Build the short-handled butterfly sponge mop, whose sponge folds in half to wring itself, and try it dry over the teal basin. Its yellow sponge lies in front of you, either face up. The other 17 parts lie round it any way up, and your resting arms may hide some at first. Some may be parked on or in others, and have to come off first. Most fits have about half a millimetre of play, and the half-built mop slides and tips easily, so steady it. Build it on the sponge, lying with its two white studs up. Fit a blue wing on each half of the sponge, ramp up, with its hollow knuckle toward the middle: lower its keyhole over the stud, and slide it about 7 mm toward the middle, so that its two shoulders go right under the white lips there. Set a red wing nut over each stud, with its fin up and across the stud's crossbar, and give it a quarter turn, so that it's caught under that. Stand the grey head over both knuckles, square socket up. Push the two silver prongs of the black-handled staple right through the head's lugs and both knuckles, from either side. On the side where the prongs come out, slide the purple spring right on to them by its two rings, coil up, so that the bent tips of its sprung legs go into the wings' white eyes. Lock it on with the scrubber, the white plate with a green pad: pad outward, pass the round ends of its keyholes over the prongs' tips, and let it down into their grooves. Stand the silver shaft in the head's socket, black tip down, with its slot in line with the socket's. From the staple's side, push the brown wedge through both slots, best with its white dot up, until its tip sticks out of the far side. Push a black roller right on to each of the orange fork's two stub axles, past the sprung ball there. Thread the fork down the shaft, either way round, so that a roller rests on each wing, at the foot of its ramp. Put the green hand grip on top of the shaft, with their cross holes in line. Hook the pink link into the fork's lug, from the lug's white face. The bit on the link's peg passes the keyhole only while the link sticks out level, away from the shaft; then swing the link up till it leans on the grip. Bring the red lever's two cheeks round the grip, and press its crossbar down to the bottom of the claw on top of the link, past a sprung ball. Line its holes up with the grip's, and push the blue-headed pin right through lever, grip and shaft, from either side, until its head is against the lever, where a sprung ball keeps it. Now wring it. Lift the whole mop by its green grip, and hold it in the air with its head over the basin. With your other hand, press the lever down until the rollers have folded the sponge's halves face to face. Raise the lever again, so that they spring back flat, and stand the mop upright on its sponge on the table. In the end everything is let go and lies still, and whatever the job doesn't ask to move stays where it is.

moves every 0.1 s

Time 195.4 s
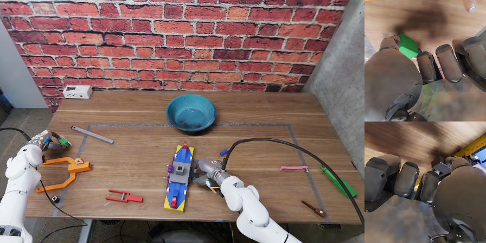C549 R513716366454588511481502402019e596663257 L358719409522593528421500561037e397647281

L500498501500501500466
hold
L499498501
L499498501
L499498501
L499498501
L499498501
L499498501
L500498501
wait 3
L501483501
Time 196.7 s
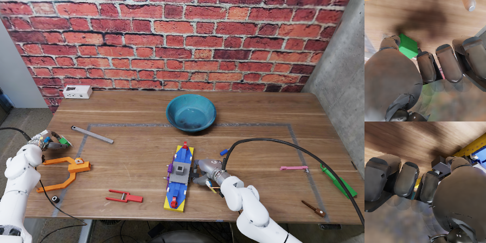C549 R513716366454588511481502402019e596663257 L358719409523593527421501562037e396647281

L501468500
L522467499501509503490
L545477496501518505490
L562490493499522505490
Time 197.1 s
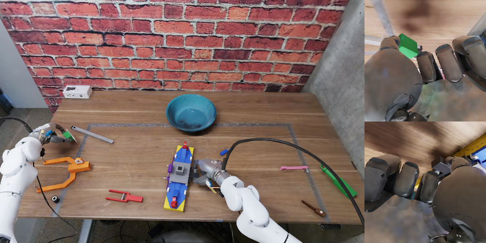C549 R513716366454588511481502402019e596663257 L367707410523594526429498571037e393646275

L564496491499521504490
L567499489499520504490
L567502487498519504490
L568505484498518503490
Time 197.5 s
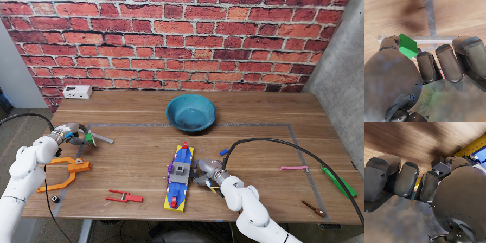C549 R513716366454588511481502402019e596663257 L396706405524595517454495589037e390647269

L568505483498518502490
L568507479498518502490e496498493
L567507478498517502490e497498495
L566509476497517502490
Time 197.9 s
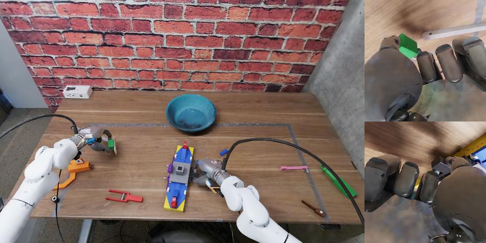C549 R513716366454588511481502402019e596663257 L422707397525596509476497597037e390647267

L567510475497517501490
L566509473497516501490
L567507472498515501490
L567507471498515500490
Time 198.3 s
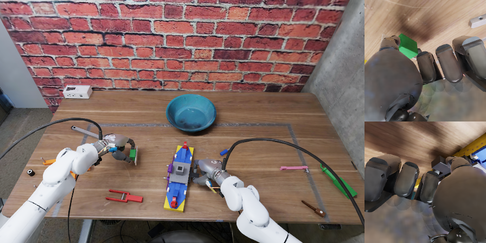C549 R513716366454588511481502402019e596663257 L443710388524597502495500600037e391649267

L566508470497516499490
L558507474497514500490
L551503480498511500490
L540500486499508499490
